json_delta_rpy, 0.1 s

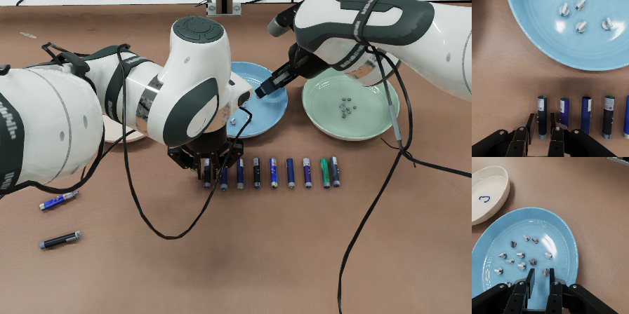R 707 -79 33, 12 58 -81, 76 -58 -30, 24. L 515 38 17, 0 0 -100, 0 -100 0, 25. Camera -8 -2 854, 55 -1 -83, -1 -100 1

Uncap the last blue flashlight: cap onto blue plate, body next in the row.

{"right": {"position": {"x": -1.1, "y": 0.1, "z": 3.9}, "rotation": {"roll": 0.1, "pitch": 0.2, "yaw": -0.2}}, "left": {"position": {"x": -0.3, "y": 0.4, "z": 3.6}}}
